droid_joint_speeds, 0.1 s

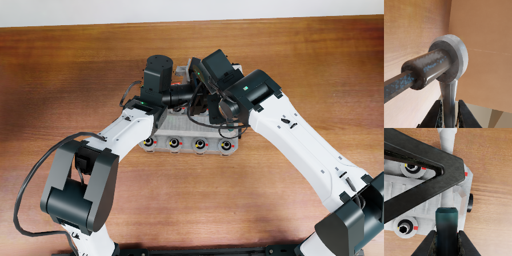R joints 34 101 94 -67 12 29, 341 -61 191, 33 -2 -94, 5 -100 4, 17. L joints -22 110 66 17 56 -72, 394 -54 178, 15 -96 -24, 13 -22 97, 12. Camera 34 25 892, 35 0 -94, -3 -100 -1

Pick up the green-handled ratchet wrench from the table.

[0.00, 0.00, 0.00, 0.00, 0.00, 0.00, 1.00, 0.00, 0.00, 0.01, 0.00, 0.01, 0.01, 1.00]
